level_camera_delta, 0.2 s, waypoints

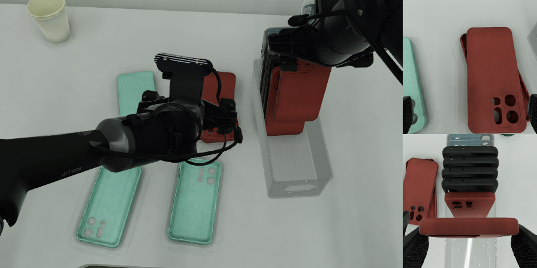R 155 459 390, -4 91 42, 100 1 6, 72. L -16 597 402, 9 74 66, 99 -1 -13, 99. Camera 691, 0 86 50, 100 0 0

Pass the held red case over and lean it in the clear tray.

R499507501500500500489 L502501505500500500501
